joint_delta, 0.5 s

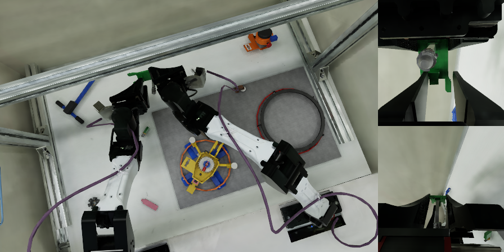R joints 38 140 117 0 30 98, 576 81 160, 93 9 -35, -33 -14 -93, 43. L joints -15 117 69 27 -4 -100, 556 140 149, 93 -17 -33, -35 -10 -93, 37. Camera 233 70 956, 18 -5 -98, -28 -96 0

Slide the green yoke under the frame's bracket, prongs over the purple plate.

R500498496510505504457 L497440450505498500499
